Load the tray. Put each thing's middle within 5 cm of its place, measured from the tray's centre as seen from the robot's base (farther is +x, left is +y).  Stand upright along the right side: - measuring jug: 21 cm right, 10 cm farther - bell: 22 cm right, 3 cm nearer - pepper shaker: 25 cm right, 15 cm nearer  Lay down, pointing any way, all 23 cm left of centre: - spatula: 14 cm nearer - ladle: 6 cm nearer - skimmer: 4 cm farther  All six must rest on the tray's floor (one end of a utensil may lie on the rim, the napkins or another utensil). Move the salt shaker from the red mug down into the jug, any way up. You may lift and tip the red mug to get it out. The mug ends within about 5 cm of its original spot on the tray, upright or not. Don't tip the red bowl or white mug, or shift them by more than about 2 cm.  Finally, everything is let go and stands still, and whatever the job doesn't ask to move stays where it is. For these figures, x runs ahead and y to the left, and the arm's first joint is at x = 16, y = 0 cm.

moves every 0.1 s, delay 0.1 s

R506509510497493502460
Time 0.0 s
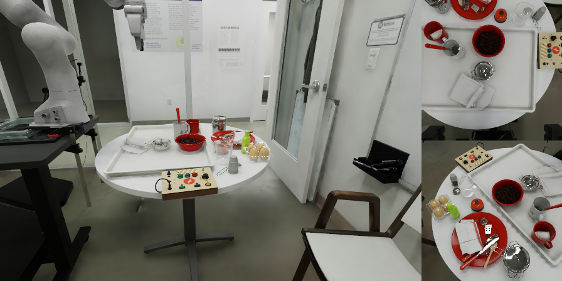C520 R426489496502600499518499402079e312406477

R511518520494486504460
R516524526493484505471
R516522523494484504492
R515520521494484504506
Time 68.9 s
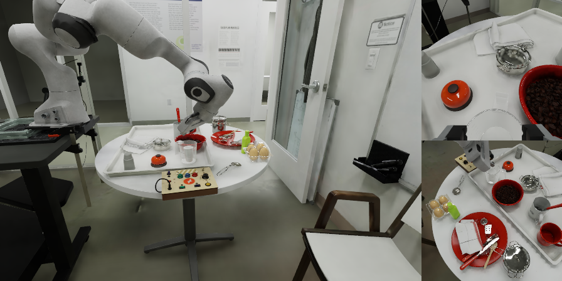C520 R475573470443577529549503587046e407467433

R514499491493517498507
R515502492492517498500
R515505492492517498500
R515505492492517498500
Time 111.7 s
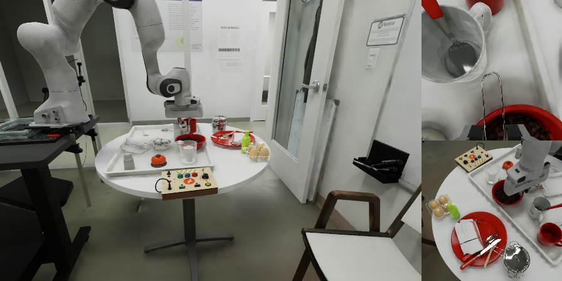C520 R465581526503599510600497492016e413438487

R467494506
R467496506
R468496508500498499500
R468498511
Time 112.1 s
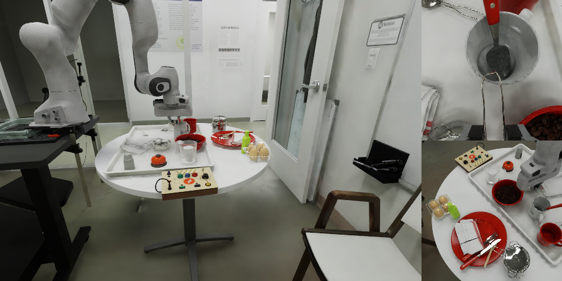C520 R451580528504599511600497494016e409434493

R468499513
R469502515500498500500
R471502517
R474504518
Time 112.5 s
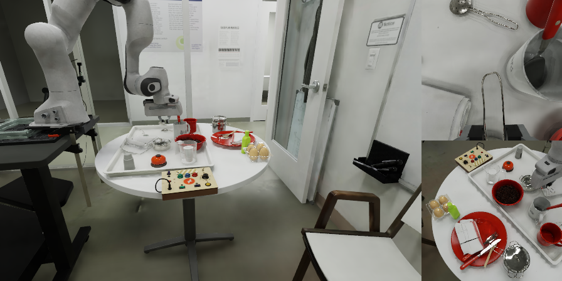C520 R437581533503599511600497496016e406432503

R475506521500498499500
R476510524
R478511525
R481512526500498499500
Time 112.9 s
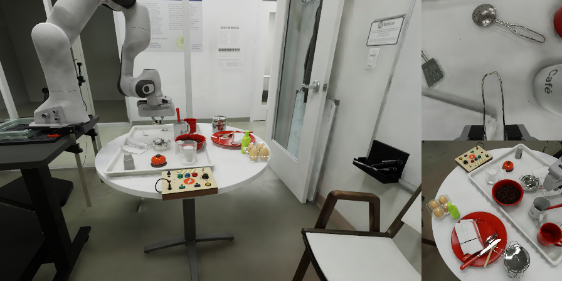C520 R426584542503599511600497498016e402434515

R483512527
R485514528
R486515529500498500500
R489516530
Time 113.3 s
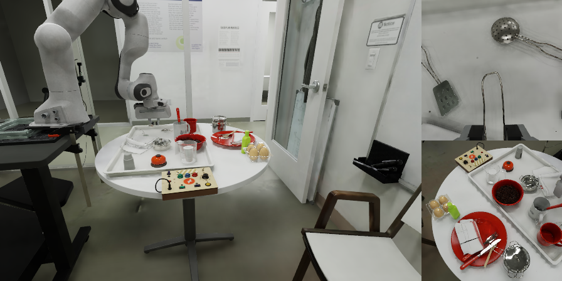C520 R418590553503599511600497500016e398440527

R490516530
R491518529500498500500
R493516527
R497512519
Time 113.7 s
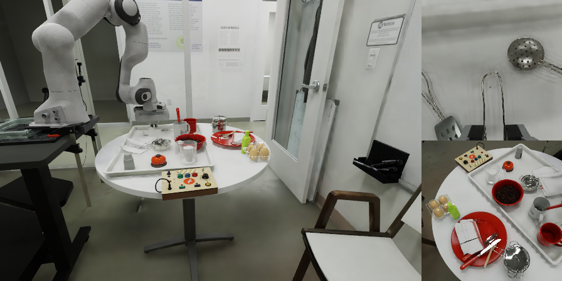C520 R414597564503599511600496502016e396447535

R498510513
R498511511
R498512512
R498509511
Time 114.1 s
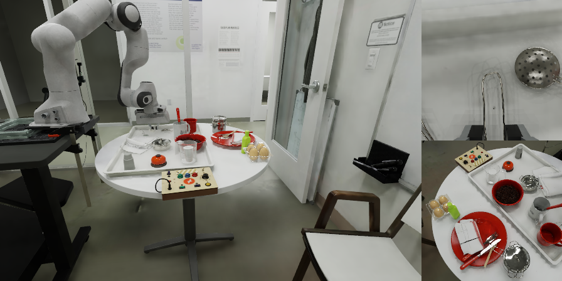C520 R413602568503599511600496502016e395452539

R498506509
R498504507500499500500
R499505505
R499506503
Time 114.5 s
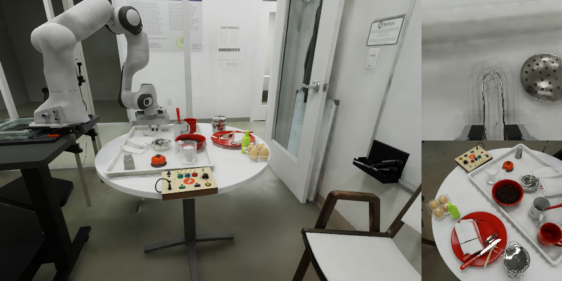C520 R413605570503599511600496502016e395455541

R500507503
R500506504
R500502504500499500517
R499499503500499500517
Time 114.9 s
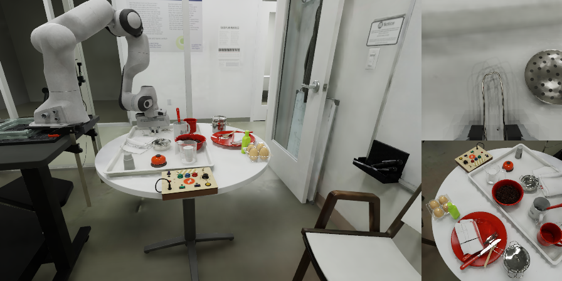C520 R413608570503599510600496502019e395458542

R499499503500499500511
R499499503
R499499503
R500499502
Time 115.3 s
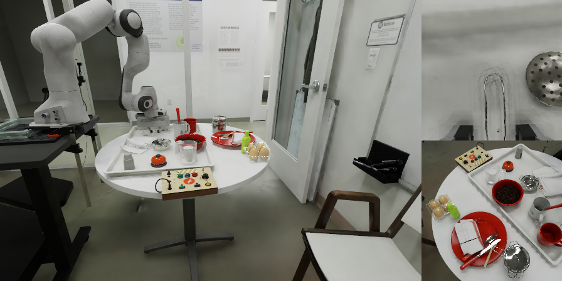C520 R413608571503599510600496503033e395458542

hold
hold
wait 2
R500487500
R500474500
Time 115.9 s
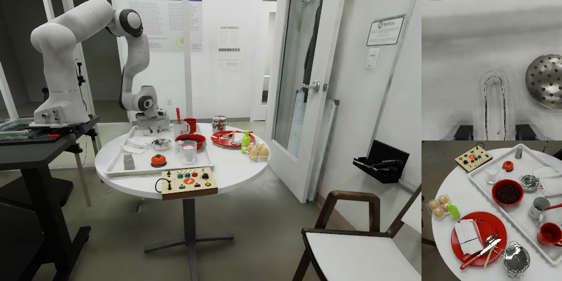C520 R413607571503599510600496503033e394456541

R499465499500500500540
R498468499500500501540
R498471498500500501530
R500471497500500500509
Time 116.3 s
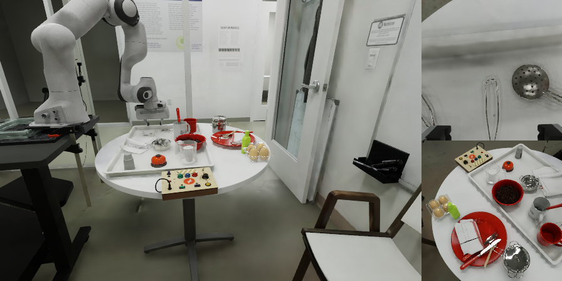C520 R413594572503599511600497503072e392445537

R500469494
R498470493
R500471491
R502471490
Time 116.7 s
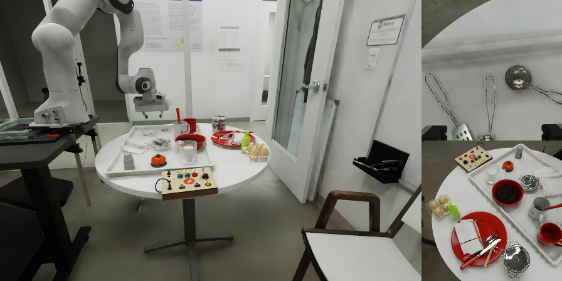C520 R413582570504599511600496503075e389433530

R501472488
R500472488
R499484492
R499496497
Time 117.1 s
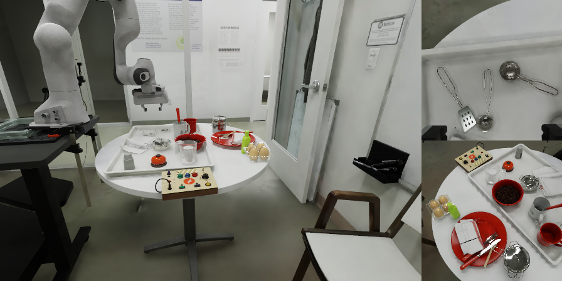C520 R414570565504599511600496503075e387424521

R498504501
R500502502
hold
hold
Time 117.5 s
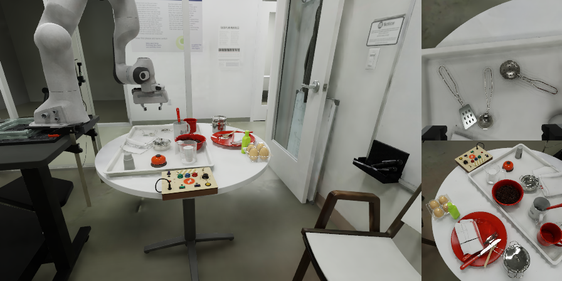C520 R414570565503599511600496503075e387423520

hold
hold
hold
hold
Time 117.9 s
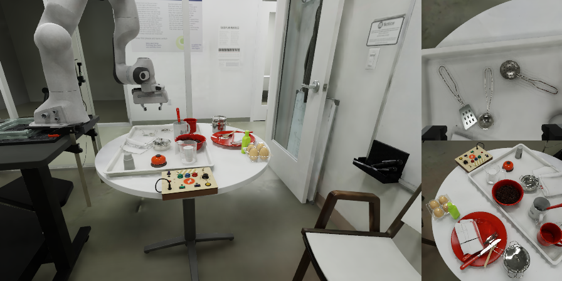C520 R414570565503599511600496503075e387423520

hold
hold
hold
hold
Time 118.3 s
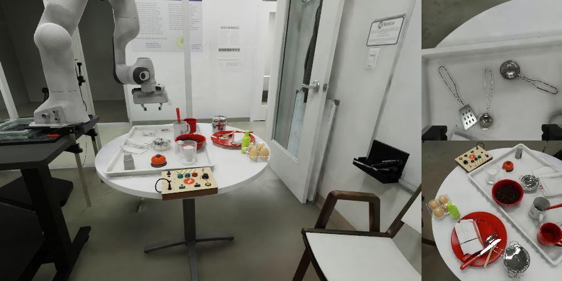C520 R414570565503599511600496503075e387423520

hold
hold
hold
hold
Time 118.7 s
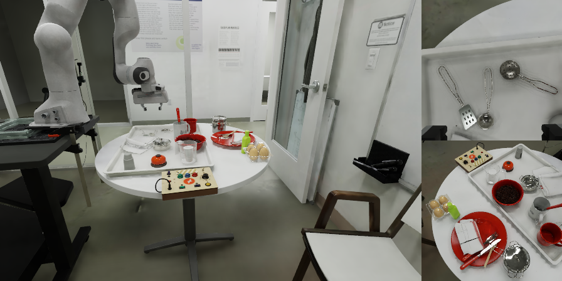C520 R414570565503599511600496503075e387423520

done
